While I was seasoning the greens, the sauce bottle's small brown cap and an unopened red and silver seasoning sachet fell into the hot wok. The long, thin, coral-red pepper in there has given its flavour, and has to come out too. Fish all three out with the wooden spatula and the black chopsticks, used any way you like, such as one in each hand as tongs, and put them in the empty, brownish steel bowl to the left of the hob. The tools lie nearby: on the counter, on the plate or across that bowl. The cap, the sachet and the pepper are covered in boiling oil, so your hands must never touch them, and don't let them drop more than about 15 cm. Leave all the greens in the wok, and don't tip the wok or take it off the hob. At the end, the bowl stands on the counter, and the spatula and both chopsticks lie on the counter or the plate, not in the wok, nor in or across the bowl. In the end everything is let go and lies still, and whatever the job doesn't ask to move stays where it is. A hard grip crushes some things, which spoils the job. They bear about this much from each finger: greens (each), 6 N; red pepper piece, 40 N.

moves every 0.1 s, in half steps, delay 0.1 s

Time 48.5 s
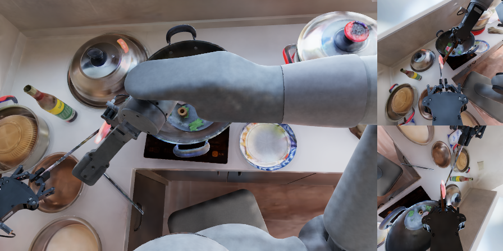C571 R437639296444582512430445545007e555577283 L403632272534560572583517446008e382639162

R484518493 L480512495497496500493
R484518493497500500495 L481512493497494500493
R484520493 L481512493497494500493e510488481
R483524492 L480514495496494501493e511484480
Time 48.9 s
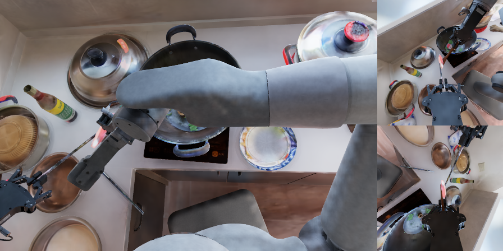C571 R433642295443581511430445546007e551577284 L400634271533562572584516448008e383639160

R487520493 L482516496494494500493
R487518493501500501495 L479514496497494500493
R484522493500500503495 L477512495499492501493
R484528490 L477512495497492503494
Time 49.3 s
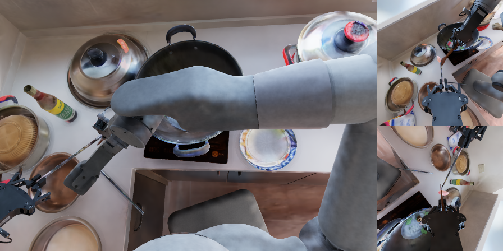C571 R429645293441580511431443545007e548579285 L398637270530564571585515450007e384637158

R491524492500500500495 L482512496497494503494e508484486
R491524492499498501495 L482510496497494503494e510482484
R489526492497498503495 L479514493494492503494
R486528492 L477514495496492504494
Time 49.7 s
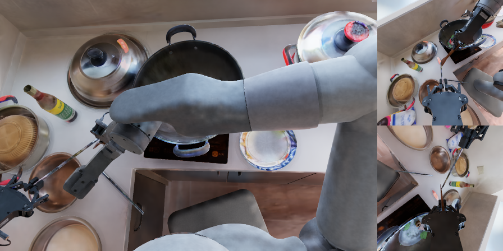C571 R426649292439579510433442545007e545580286 L395639269527566570587515452007e386636155

R490524493500500500495 L482512496497494503494
R490524493499500501495 L482512496497494503494
R487528493499500504495 L480512498497494506494e510484487
R486530492497498503495 L480514495497494506494e511480486
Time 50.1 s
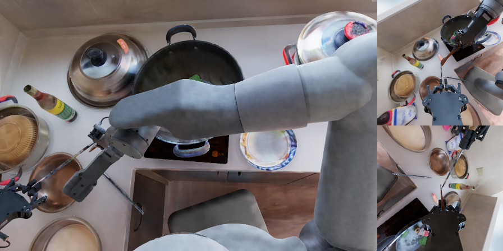C571 R422652290436576510435440545007e543583288 L392641268523568570588517455007e386635154

R491526492 L483512495496496504494
R490524496499498501495 L482510496496494504494
R487526496499500504495 L480510498497494506494
R487530496499500504495 L480514498497494506494
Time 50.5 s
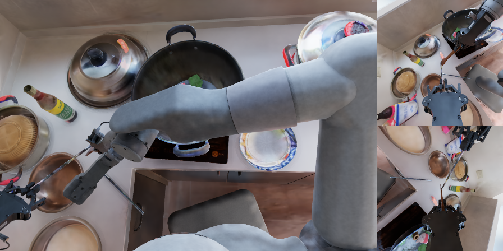C571 R419656289434575508435439545007e541585290 L391643267520570569588518456007e388633153

R491526495 L484512496496496504494
R491528495499498501495 L484512496496496504494e507482490
R487528496497498503495 L482512496497494506494e508480489
R486530495496498501495 L480516495494494506494
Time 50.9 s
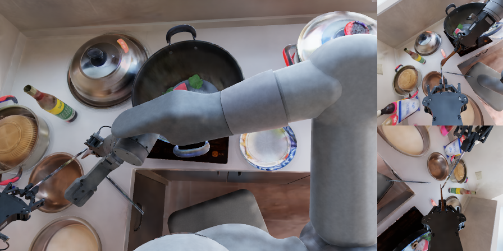C571 R416660287431572506437437546007e538588292 L388645266516572567588520458007e388631152

R490526496499498501495 L482512496496496507494
R490526496497498503495 L482512496496496507494
R487528496497498503495 L483514495496496507494
R486530495497496503495 L483514495496496507494
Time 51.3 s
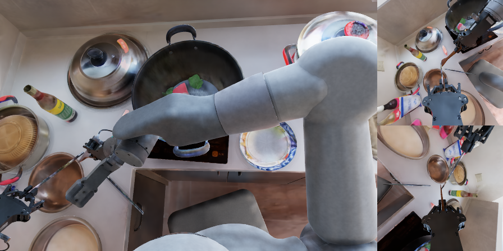C571 R412664286429570504439435546007e536592293 L386648265511575565588523459007e389629151

R490528496497496503495 L483512495497496506494
R490528496496498501495 L484512493496496504494e507484493
R489528495496498501495 L484514493496496507494e507482493
R487530493496498504495e492536514 L483516492495496509494
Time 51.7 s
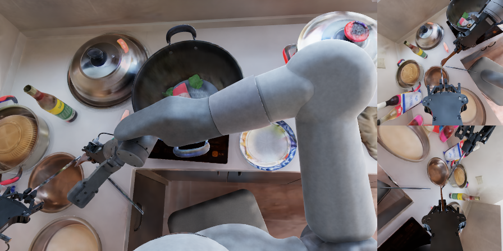C571 R409668285427568501440435546007e533596295 L384650264508577563588525459007e390628150

R489530495496498504495e493538516 L481514493495496509494
R487528493493496504495 L483514492493496507494
R487528493494496503495 L483512492496496507494
R489528495496496504495 L484512493496496507494
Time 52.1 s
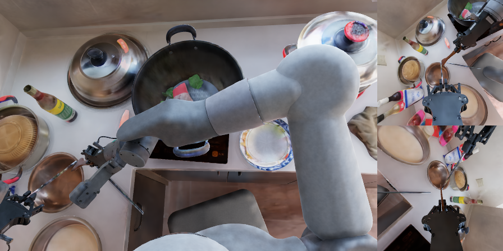C571 R406673283424565497442434547007e531602297 L382652262503580560587528459007e391626149

R493524496 L486510495496496504494
R494522497496498501495 L487508493496496504494
R494520497494498503495e499532510 L487508493497496506494
R494522497494498503495e500534511 L487508493497498506494
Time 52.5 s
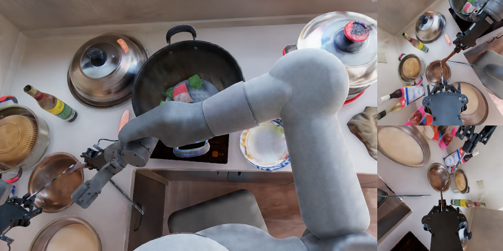C571 R403676282422562493443433547007e530606299 L380654261499581558587529460007e391625149

R496520496494498503495 L486508495496498504494e504484496
R496518496 L487506496496496504494e504484499
R496516496497498503495 L489506495496496504494
R499514499 L490504496
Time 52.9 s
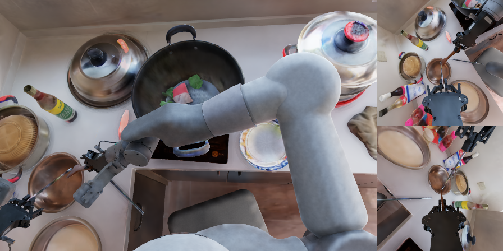C571 R401678281420559490444433549007e530611300 L379655260497583556586531460007e392624148

R500514500497498500495 L490504496
R500514500 L490504496499498504494
R499516499497498500495e503526506 L491506495
R500514497e504528507 L491506495
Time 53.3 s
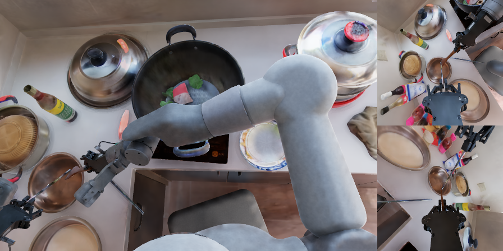C571 R400680280419558488445432549007e529613300 L379656259495583555586532460007e392623148

R501512499496500501495 L490504496497496503494
R500510500 L490502499
R501510501 L492502500
R501510501500500500495 L493502499
